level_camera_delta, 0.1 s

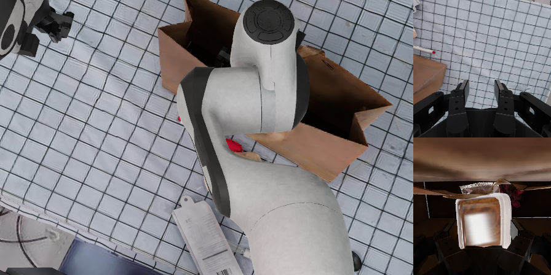R 80 1177 321, -1 100 0, 86 1 -51, 73. L -261 1007 365, 0 100 0, -98 0 21, 38. Camera 1350, 0 98 19, 100 0 0

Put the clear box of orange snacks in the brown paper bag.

R501518508501500498460 L500500500500500500501
